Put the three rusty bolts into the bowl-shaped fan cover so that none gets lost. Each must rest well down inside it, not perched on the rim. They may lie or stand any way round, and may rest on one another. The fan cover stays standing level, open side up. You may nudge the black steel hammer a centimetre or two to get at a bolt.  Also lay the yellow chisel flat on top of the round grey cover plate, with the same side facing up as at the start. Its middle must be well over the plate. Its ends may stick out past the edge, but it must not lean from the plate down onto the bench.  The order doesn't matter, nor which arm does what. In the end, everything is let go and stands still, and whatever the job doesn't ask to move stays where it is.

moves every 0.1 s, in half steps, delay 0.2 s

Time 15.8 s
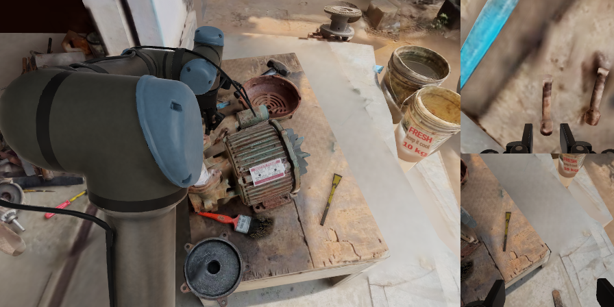C556 R586588277520587545591500459087 L480690395490597480589500454029

L501518496
L501522496
L499522496
L499518496
L499516496
L499512496498500500470
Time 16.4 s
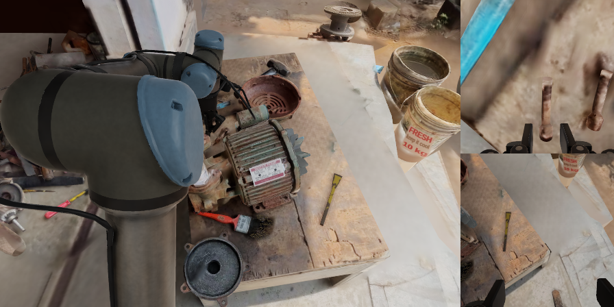C556 R586588277520587545591500459087 L480693395490598481589500454029

L499510496498500500470
L499508496498500500471
L500506498500500500486
L500506498500500500486
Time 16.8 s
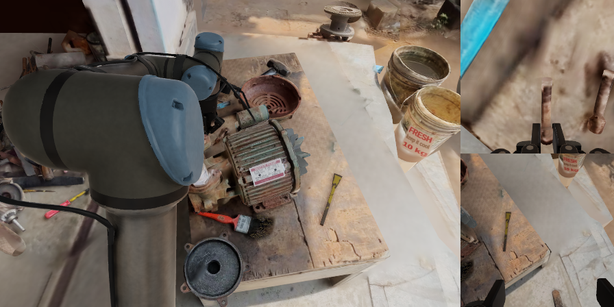C556 R586588277520587545591500459087 L480694395490597480589500454014

L500506498500500500486
L503490505
L507476513500498500490
L518450535507492496490
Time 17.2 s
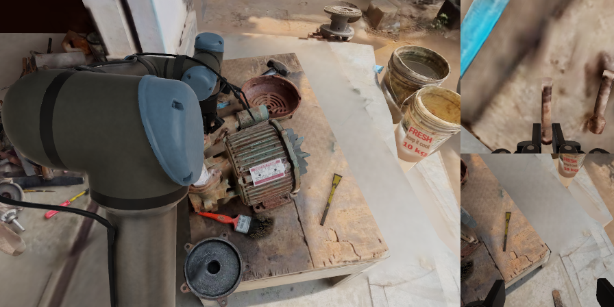C556 R586588277520587545591500459087 L480694395490598481589500454013

L527436549513486493490
L533426565516484490490
L533428566513486493490
L533432568511490494490
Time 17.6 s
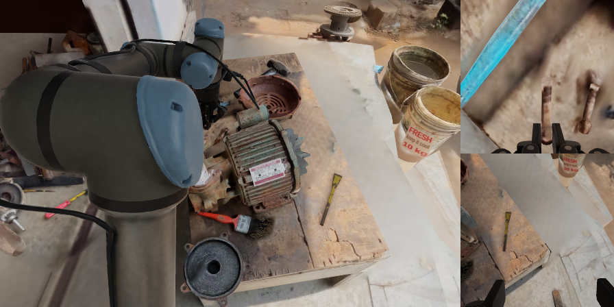C556 R586588277520587545591500459087 L482687400492598484591500458013

L535438568509490496490
L524466542505494497490
L512488518
L502506498
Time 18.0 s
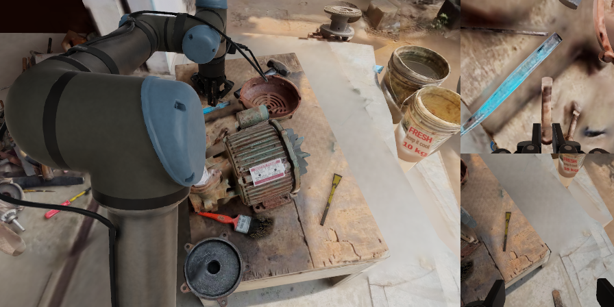C556 R586588277520587545591500459087 L489672414498600492594499465013

L500506498
L500506498
L500504500
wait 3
L580510538512510491490
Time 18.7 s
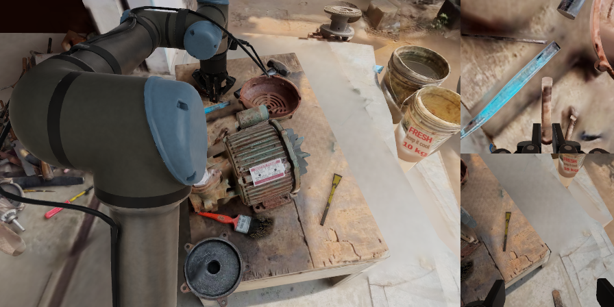C556 R586588277520587545591500459087 L490672415498600492594499466013

L734526596533528472490
L715524586529524475490
L700520561523524476490
L582506521510510490490
L565504514507508492490
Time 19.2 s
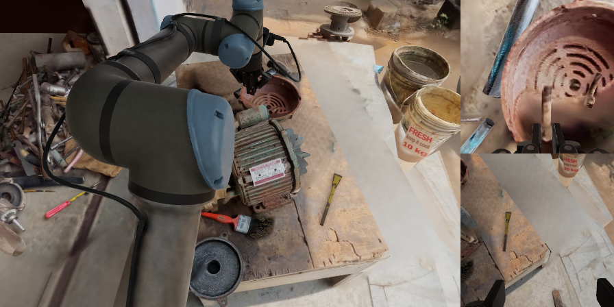C556 R586588277520587545591500459087 L521675427511599507588493454013

hold
L496496501
hold
hold
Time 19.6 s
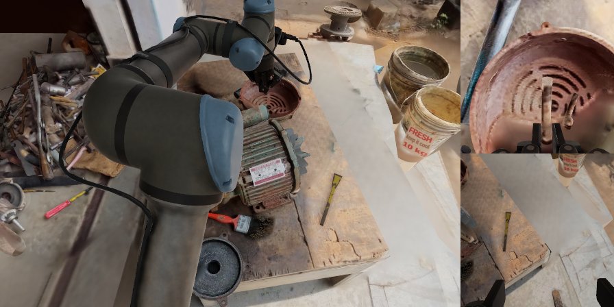C556 R586588277520587545591500459087 L530676429515598509586491450013

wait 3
L500510502
L500522502
L502534502
L502538500
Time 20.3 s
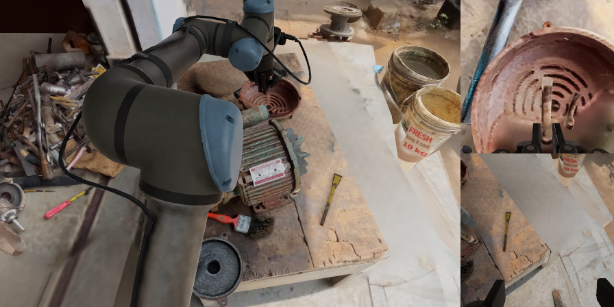C556 R586588277520587545591500459087 L530676430515598510586492450013

L502538500
L500526500
L502526500
L502528500
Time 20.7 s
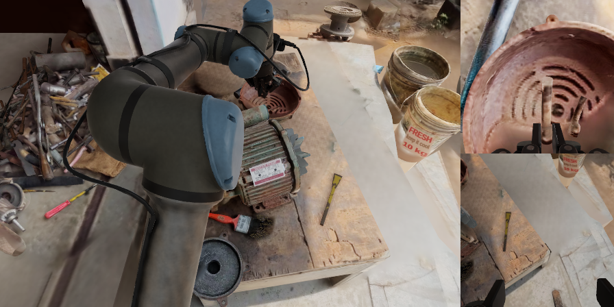C556 R586588277520587545591500459087 L530682430515598510586492450013

L502536500
L502536500
L502538500
L502526500
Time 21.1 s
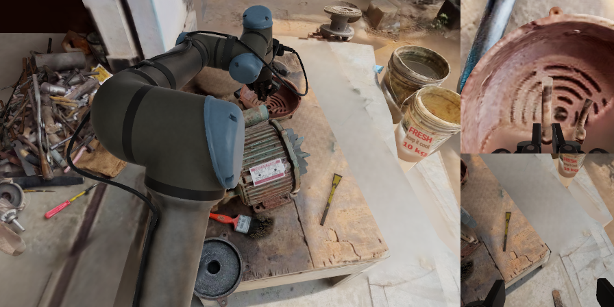C556 R586588277520587545591500459087 L530686430515598510586492450013

L502518500
L502512498
L502512500500500500517
L502508498500500500517
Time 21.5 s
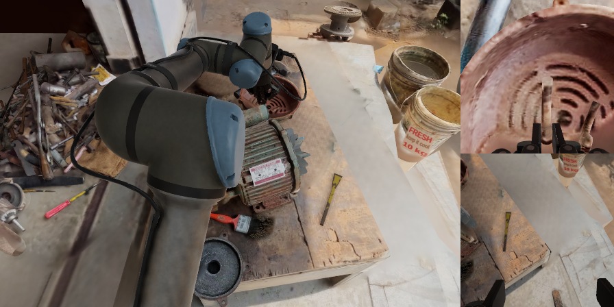C556 R586588277520587545591500459087 L530690430515598509586492450013

L502506500500500500517
L502504498500500500509
L499488494
L495474489
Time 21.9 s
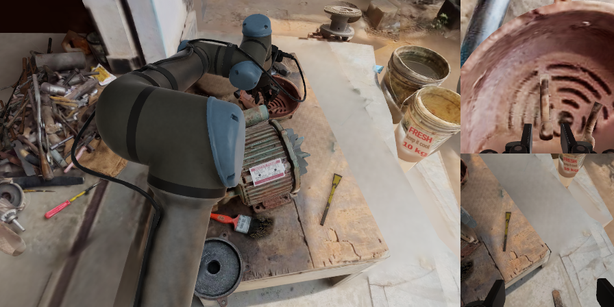C556 R586588277520587545591500459087 L530692430515598510586492450030

L483446471504502501500
L472430455507502503500
L462424441507502503500
L462426439506502501500
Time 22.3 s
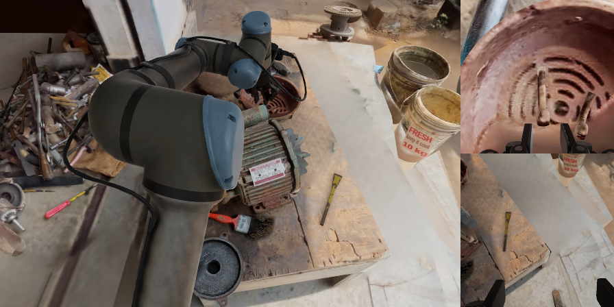C556 R586588277520587545591500459087 L528687427514598510586493450030

L460432437506502501500
L459434435506502501500
L475458459
L490480484
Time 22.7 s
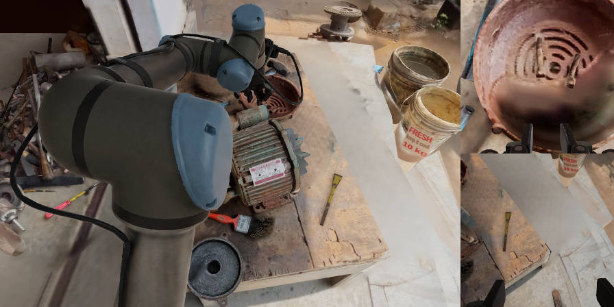C556 R586588277520587545591500459087 L522676416514598514586495449030

hold
hold
hold
hold
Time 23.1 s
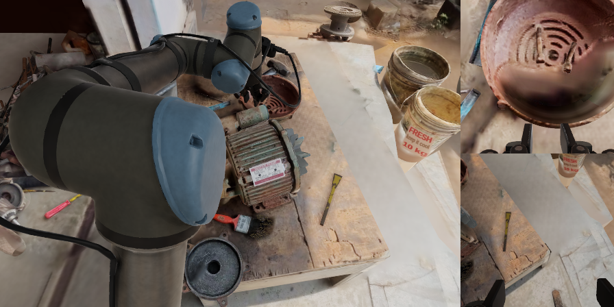C556 R586588277520587545591500459087 L519670411514598515586496448030

L447546475488500511500
L352624416466502530500
L317650385455502537500
L382592421470502523500
L466526475491500506500
hold
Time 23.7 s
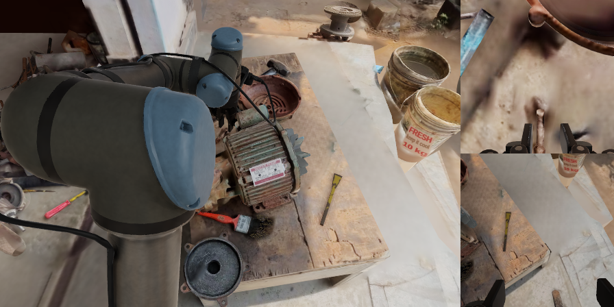C556 R586588277520587545591500459087 L496689398498600496585500448030

hold
hold
hold
L500508498
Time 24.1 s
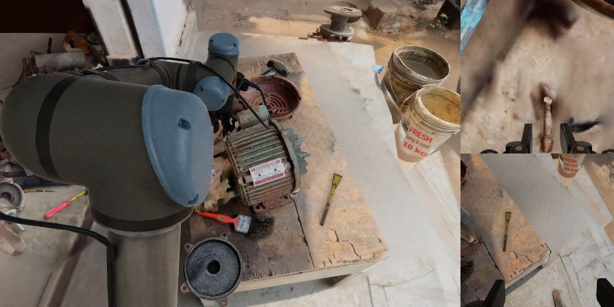C556 R586588277520587545591500459087 L494691396497600495585500448030

L500516498
L500520498
L500520498
L500514498
L500512498
L500508498500502500470
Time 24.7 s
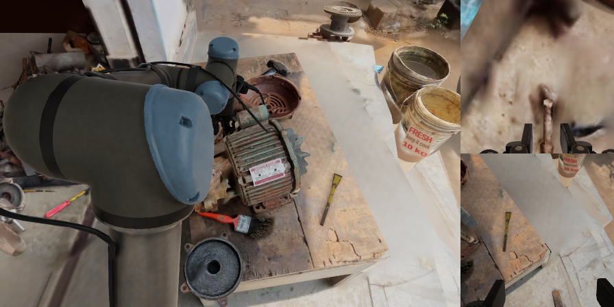C556 R586588277520587545591500459087 L494693396497600495585500448030

L500508500500502500470
L500506500500500500470
L500504500498500500485
L500504498498500500486
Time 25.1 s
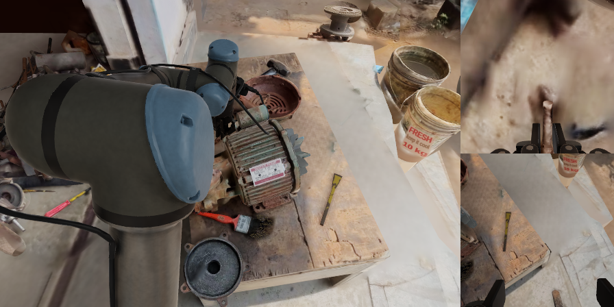C556 R586588277520587545591500459087 L494694396497600495585500447014

L500504498498500500486
L502486502498498500486
L505468505
L515434521497492505490
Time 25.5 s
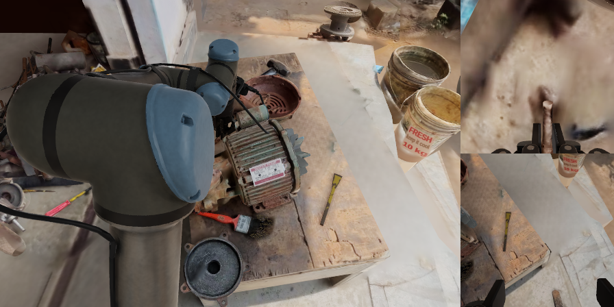C556 R586588277520587545591500459087 L494694396496600494585500448013

L524408534495488507490
L530396545493488508490
L530404543493490506490
L521442528497494503490
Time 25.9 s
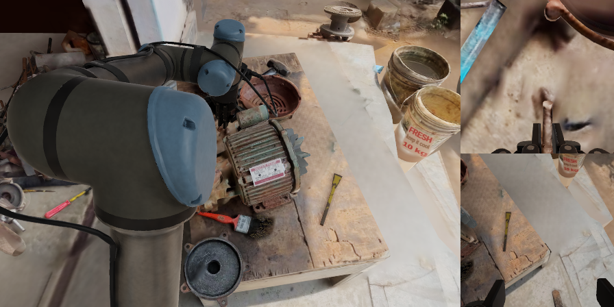C556 R586588277520587545591500459087 L497682400494599491588501452013

L508478510
L502504498
hold
hold
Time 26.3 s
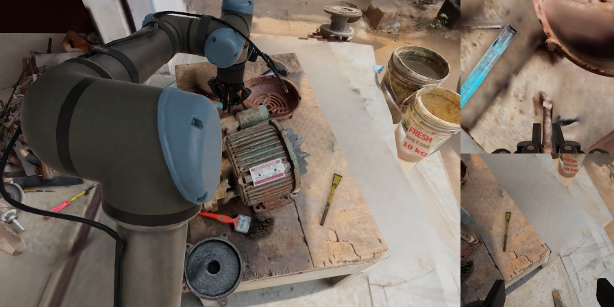C556 R586588277520587545591500459087 L500672405493599489590502456013

L565508543510510492490
L688516610534526476490
L743518629543532470490
L662512575527520482490
L549506520507506494490
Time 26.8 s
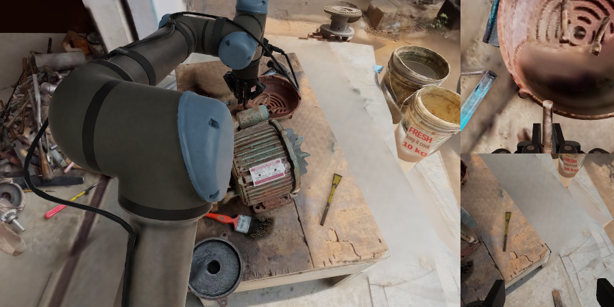C556 R586588277520587545591500459087 L519674416501600501585500448013

hold
hold
hold
hold
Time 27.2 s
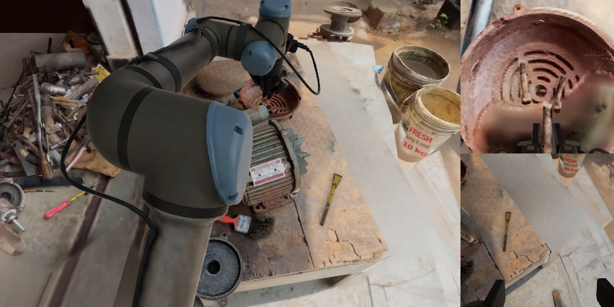C556 R586588277520587545591500459087 L532675422507599509582500443013

L498512500
L498524500
L498534500
L498534500
L500530498
L500530498
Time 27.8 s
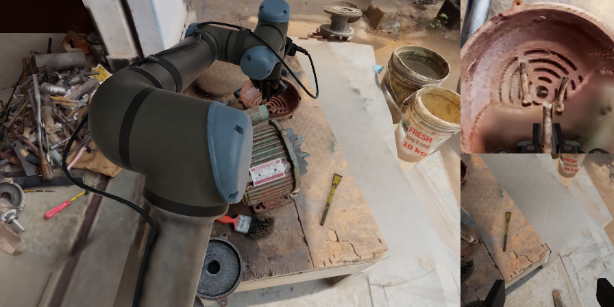C556 R586588277520587545591500459087 L532679422507599509582500443013

L500532498
L498536500
L498536500
L498530500
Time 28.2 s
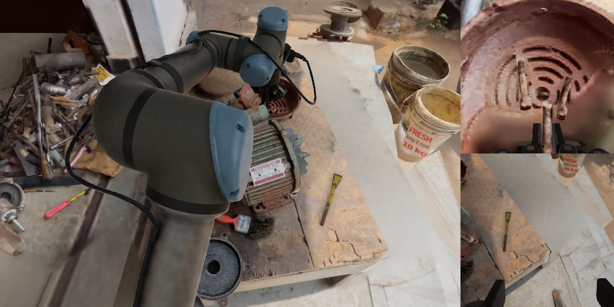C556 R586588277520587545591500459087 L532684422507599509582500443013

L500522498
L500514498
L500510500500500500517
L500508500500500500517
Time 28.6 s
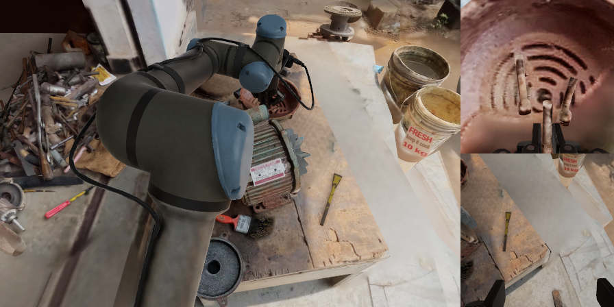C556 R586588277520587545591500459087 L532689422507599509582500443013

L500506500500500500517
L500504500500500500510
L507488494
L514474491502498500500
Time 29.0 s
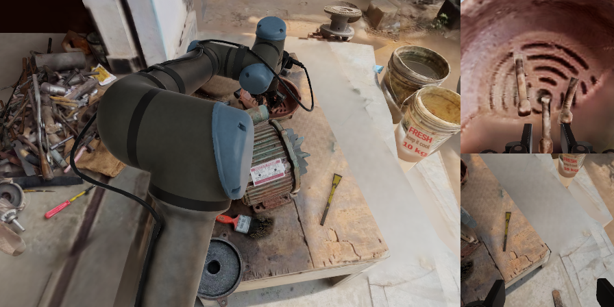C556 R586588277520587545591500459087 L532690422507599509582500443030

L536448478514492497500
L555428471525486494500
L571420460529484494500
L575422457525486492500
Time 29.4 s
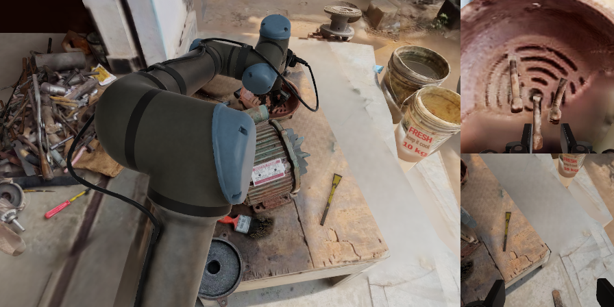C556 R586588277520587545591500459087 L535685420507599513584501446030

L576426455521488493500
L576426455519490494500
L578428452518492496500
L578428452516492497500
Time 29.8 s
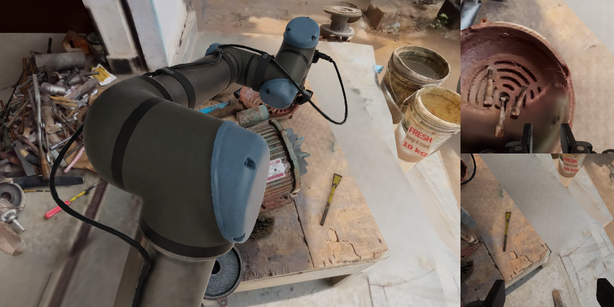C556 R586588277520587545591500459087 L549672412509595529588505454030

L550452468510494498500
L522476489506498499500
L502492500
L500494500
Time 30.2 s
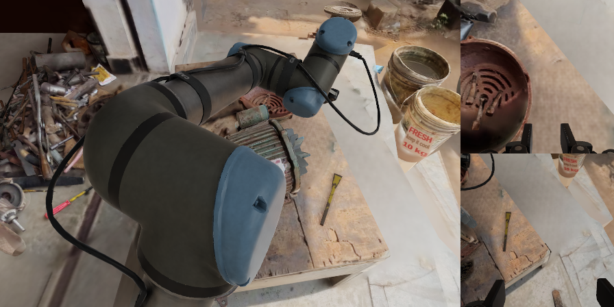C556 R586588277520587545591500459087 L560662405510592537591507458030

L502494498
L502494500
L502494500
hold
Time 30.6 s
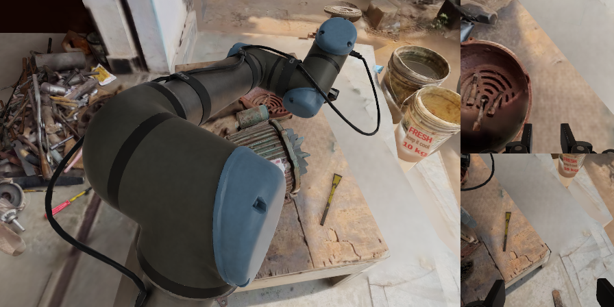C556 R586588277520587545591500459087 L560662405510592538590508458030

hold
hold
hold
hold
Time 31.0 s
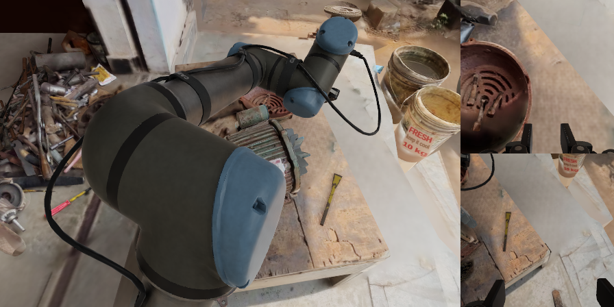C556 R586588277520587545591500459087 L560661405510592538590508458030

L531546426484500501500
L583636252455504508500
L575626271459504507500
L561644192448504515500
L525610241456500516500
L520590283464500514500
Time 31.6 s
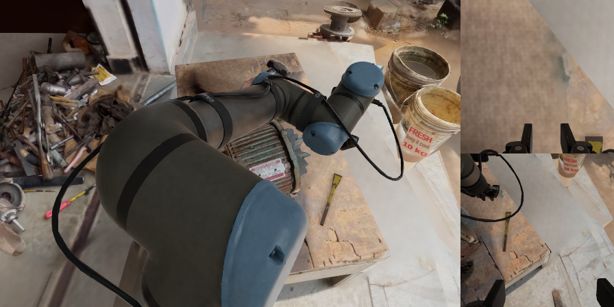C556 R586588277520587545591500459087 L571678374507598519589502455030

L500522445491500504500
hold
hold
hold
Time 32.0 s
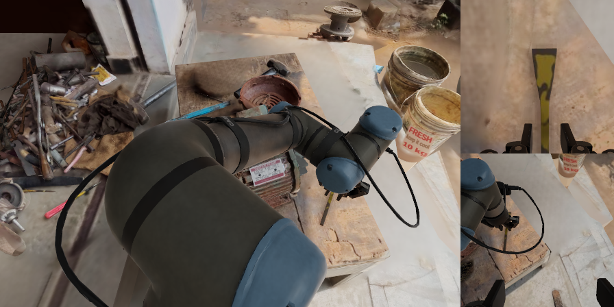C556 R586588277520587545591500459087 L574692341500600500589500455030

hold
L500504500
L498504498
L497506497
L497506495
L499504496
L499504496
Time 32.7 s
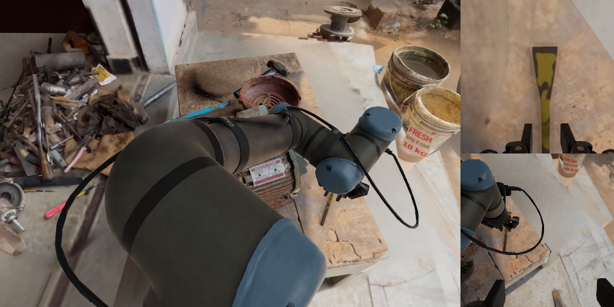C556 R586588277520587545591500459087 L574692341500600500589500455030

L500504498
L500506498
L500506498
L500508498
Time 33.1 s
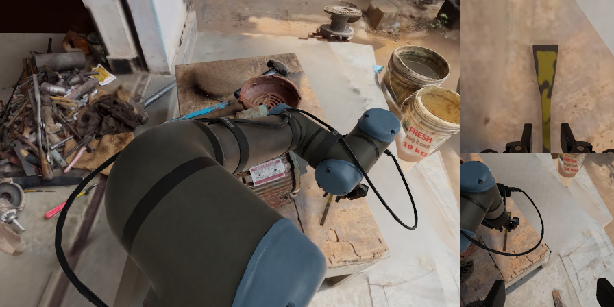C556 R586588277520587545591500459087 L574693341500600500589500455030

L500508498
L500508498
L500508498
L500510498
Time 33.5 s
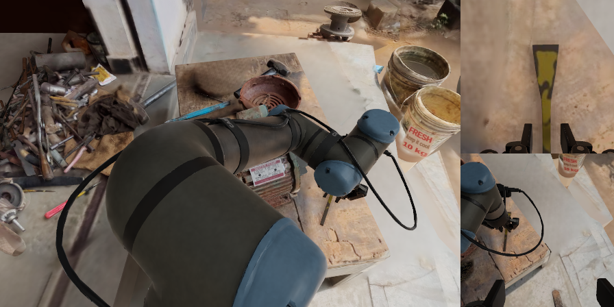C556 R586588277520587545591500459087 L574694341500600500589500455030

L500510498
L500508498
L500506498
L500506498
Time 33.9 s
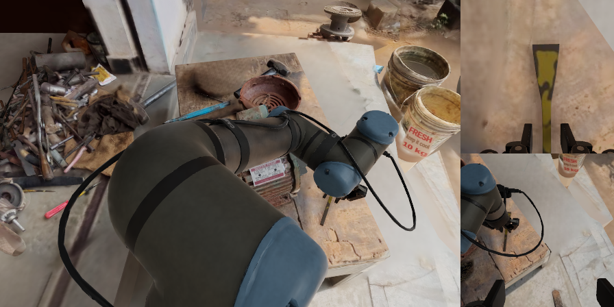C556 R586588277520587545591500459087 L573695341500600500589500455030

L500508498
L502508498
L502506500
L502504500
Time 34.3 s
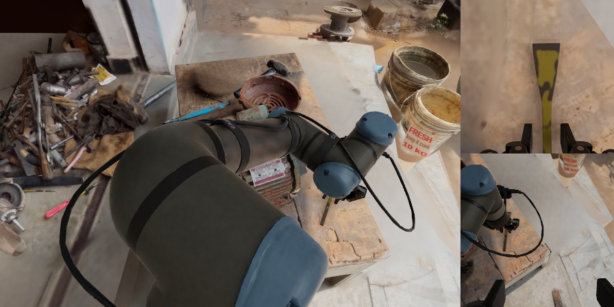C556 R586588277520587545591500459087 L573696341500600500589500455030

L500504500
hold
L500504500
L500500500
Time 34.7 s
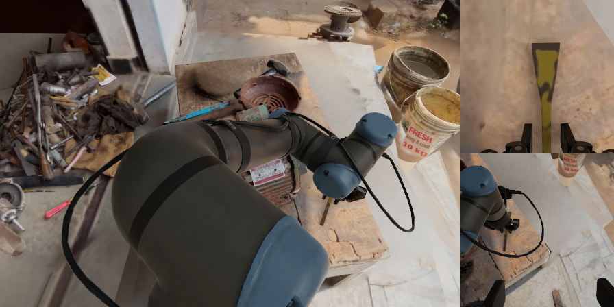C556 R586588277520587545591500459087 L574696341500600500589500455030

L500500500
L498498498
hold
L500498498500500500470
L500496500500500500470
L500496500500500500470
L500494500500500500485
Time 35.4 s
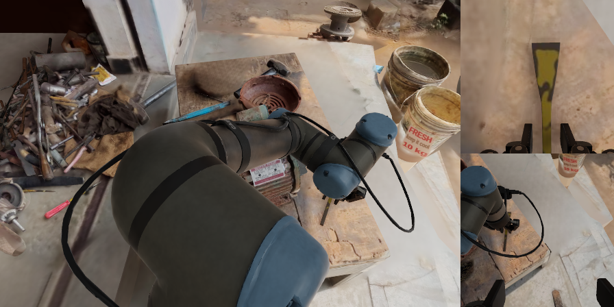C556 R586588277520587545591500459087 L573696340499600500589500455022

L500494500500500500490
L500494500500500500490
L502476498500500498490
L503458493
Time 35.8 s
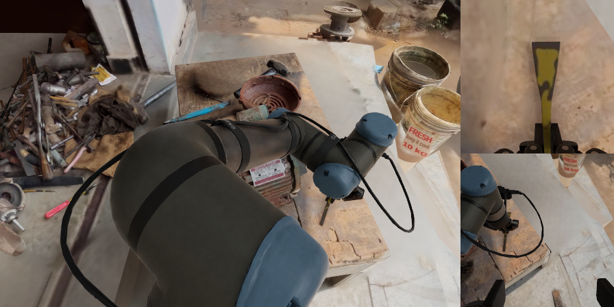C556 R586588277520587545591500459087 L573696340499600499589501455010

L506440482499516494490
L509436476496530491490
L511428459493540487490
L512426450493538487490
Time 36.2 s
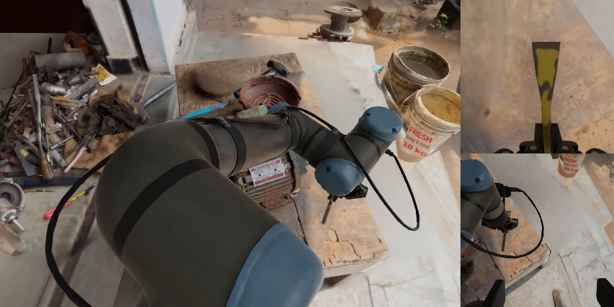C556 R586588277520587545591500459087 L573689338501600499587499450010

L513418438493538487490
L517416429493540487490
L517412420494538489490
L518412416495536489490
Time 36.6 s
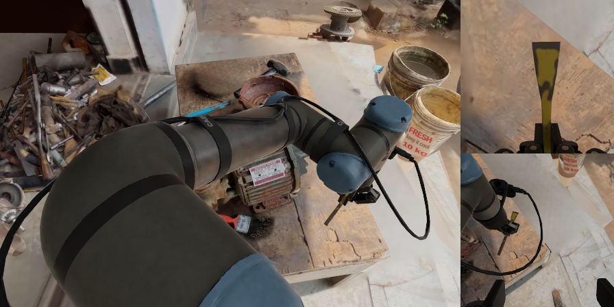C556 R586588277520587545591500459087 L576676329508599493571490431010

L510442444496522493490
L505472476499508496490
hold
hold
